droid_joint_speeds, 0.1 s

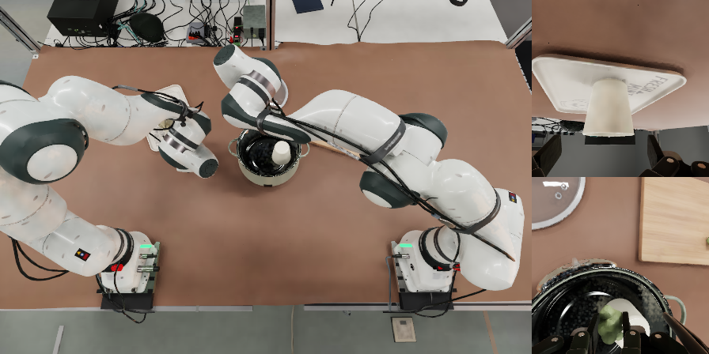R joints 66 51 -18 -57 2 89 67, 431 10 185, 0 -36 -93, -27 -90 35, 27. L joints -28 16 -12 -146 92 118 21, 457 401 100, 66 56 -50, -64 76 0, 89. Camera -89 25 1037, 35 1 -94, 0 -100 -1

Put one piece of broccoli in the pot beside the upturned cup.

[0.01, -0.01, -0.01, -0.08, 0.00, 0.07, 0.00, 1.00, 0.00, 0.00, 0.00, 0.00, 0.00, 0.00, 0.00, 0.00]
